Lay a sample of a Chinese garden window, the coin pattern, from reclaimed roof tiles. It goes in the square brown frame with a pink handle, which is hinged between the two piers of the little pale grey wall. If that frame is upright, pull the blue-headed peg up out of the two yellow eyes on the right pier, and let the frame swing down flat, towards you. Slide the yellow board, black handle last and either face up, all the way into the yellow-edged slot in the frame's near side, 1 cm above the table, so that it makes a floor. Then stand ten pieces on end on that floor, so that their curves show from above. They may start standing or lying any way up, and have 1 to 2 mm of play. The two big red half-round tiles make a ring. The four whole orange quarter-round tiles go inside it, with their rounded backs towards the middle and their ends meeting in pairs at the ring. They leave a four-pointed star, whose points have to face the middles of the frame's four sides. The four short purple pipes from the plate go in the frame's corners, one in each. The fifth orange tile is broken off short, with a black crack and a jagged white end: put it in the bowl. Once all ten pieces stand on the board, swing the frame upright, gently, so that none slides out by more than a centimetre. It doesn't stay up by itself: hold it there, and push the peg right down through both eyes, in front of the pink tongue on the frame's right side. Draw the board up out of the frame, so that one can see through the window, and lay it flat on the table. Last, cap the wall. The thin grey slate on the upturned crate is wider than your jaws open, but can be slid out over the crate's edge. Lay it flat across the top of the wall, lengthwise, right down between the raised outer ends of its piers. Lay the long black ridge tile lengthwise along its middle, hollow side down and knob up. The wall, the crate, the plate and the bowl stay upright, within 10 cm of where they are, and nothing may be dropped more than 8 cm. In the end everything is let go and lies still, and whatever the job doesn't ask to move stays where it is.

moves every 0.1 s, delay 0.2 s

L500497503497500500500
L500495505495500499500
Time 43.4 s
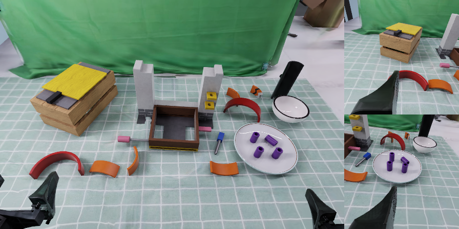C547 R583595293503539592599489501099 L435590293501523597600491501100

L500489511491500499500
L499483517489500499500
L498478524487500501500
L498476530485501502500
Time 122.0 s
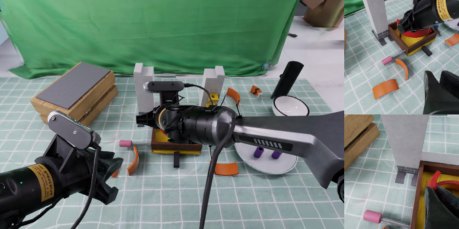C547 R493606350479568570598510519007 L476586300545562564582499443016

R499505504500509499493
R499505505499509499493
R500504505499509499493
R500504504499509500493
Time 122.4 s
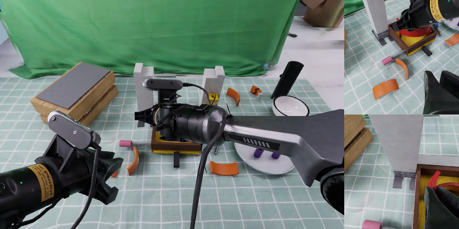C547 R493606352485568572599510511007 L476586300545562564582499443016

R500504503500508499493
R498504500500506499493
R497504498500504499493
R496503496
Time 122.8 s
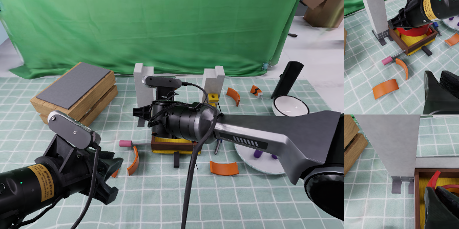C547 R493606354492569572600510502007 L476586300545562564582499443016

R495503496
R496503497
R498504498
R499504499
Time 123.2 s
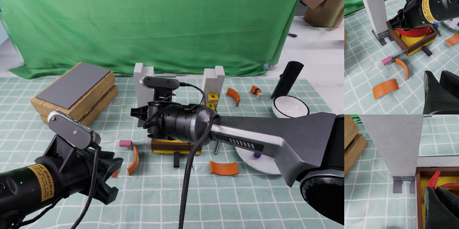C547 R492606353493568573600510501007 L476586300545562564582499443016

R499504499
R499504499
R500504499
R500502499
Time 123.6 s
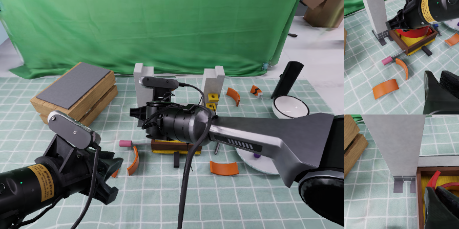C547 R492606353493568573600509500007 L476586300545562564582499443016

hold
hold
hold
R500500497500497500493
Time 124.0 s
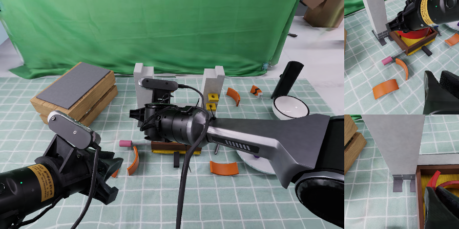C547 R492607353494569572600509499007 L476586300545562564582499443016

R500500494500493500493
R500500492500490500493
R499497491501488500493
R499497491501488500494
R499498491500488500493
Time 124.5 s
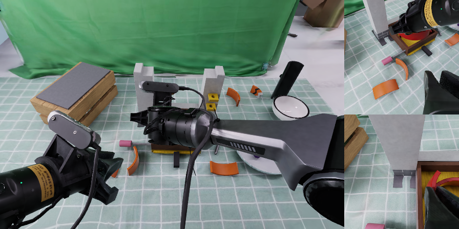C547 R492607351491569572600509504007 L476586300545562564582499443016

R500498491500488500493
R501499491500488500493
R502499491501488500493
R502499492501488499493
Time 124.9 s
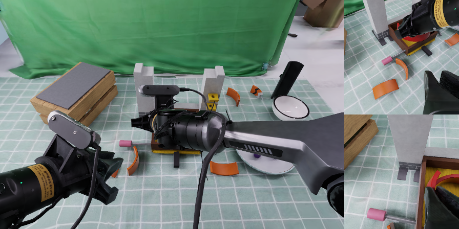C547 R491607347482569570598509516007 L476586300545562564582499443016

R503499492501488499494
R503499492501488499493
R504499492501489499493
R504499491500489499493
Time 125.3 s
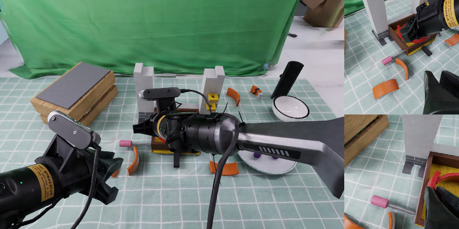C547 R490607344473569567595510528007 L476586300545562564582499443016

R504499491500488499493
R503499491500488499493
R503499491500488500493
R503499490500489500493
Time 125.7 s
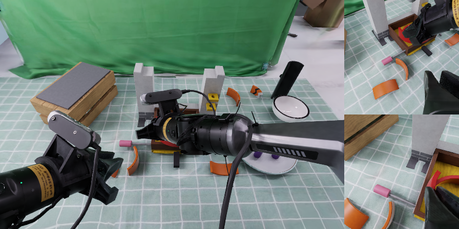C547 R490607341467569564592509538007 L476586300545562564582499443016

R502496493500492500493
R502492495500496500493
R502492497
R502493499
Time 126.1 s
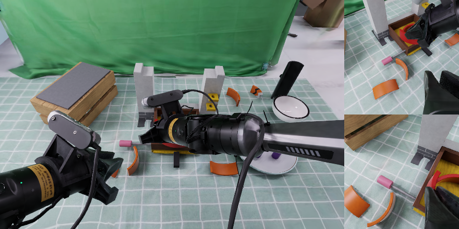C547 R491607339460570560587508548007 L476586300545562564582499443016

R502495500
R502496500
R502495500
R502496500
